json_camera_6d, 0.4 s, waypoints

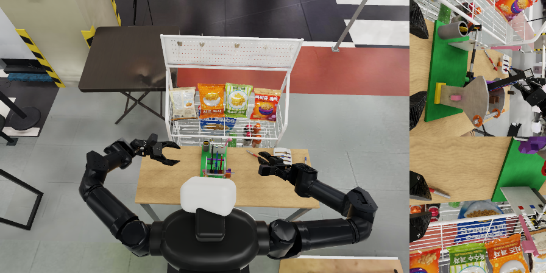R 306 108 1362, -37 -28 88, 10 -96 -26, 17. L -131 102 1340, 88 20 43, 5 86 -50, 80. Camera 1347, 1 -50 -86
{"right": {"position": [0.306, 0.108, 1.362], "rotation": [-0.923, 0.009, -0.385, 0.101, -0.959, -0.264], "gripper": 0.017}, "left": {"position": [-0.131, 0.102, 1.340], "rotation": [0.474, -0.465, -0.747, 0.053, 0.862, -0.503], "gripper": 0.080}}

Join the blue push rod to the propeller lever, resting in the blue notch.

{"right": {"position": [0.357, 0.111, 1.359], "rotation": [-0.903, -0.379, -0.203, 0.412, -0.897, -0.157], "gripper": 0.022}, "left": {"position": [-0.131, 0.103, 1.340], "rotation": [0.474, -0.465, -0.748, 0.053, 0.863, -0.503], "gripper": 0.080}}
